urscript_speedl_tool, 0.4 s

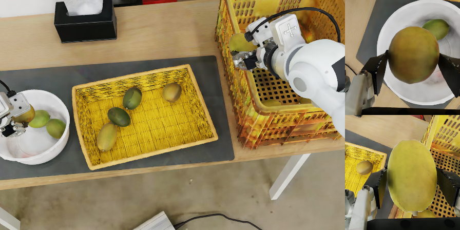R 172 669 539, -24 67 70, 88 -15 45, 60. L -396 798 427, 0 85 53, 51 46 -73, 60. Camera 1003, 0 88 47, 100 0 0

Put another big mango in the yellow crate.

speedl(in_tool([-0.019, 0.164, 0.006, -0.11, -0.10, -0.22]), a=5) # right
rq_move(122) # right
speedl(in_tool([-0.171, 0.018, 0.205, -0.12, -0.31, -0.41]), a=5) # left
rq_move(123) # left
